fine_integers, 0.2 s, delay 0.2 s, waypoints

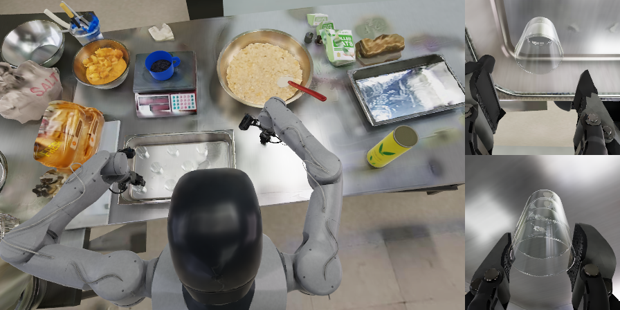R 549 -199 64, 0 1 -100, 86 -51 0, 50. L 351 371 104, 0 1 -100, 0 -100 -1, 65. Camera 29 -46 1209, 36 0 -93, -4 -100 -2
54911,-19931,6440,-27196,-15551,-121,5029,35106,37071,10383,-31360,1,51,6537

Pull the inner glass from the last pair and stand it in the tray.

55097,-20111,6791,-27261,-15624,-98,839,35120,37085,10415,-31362,87,80,6584
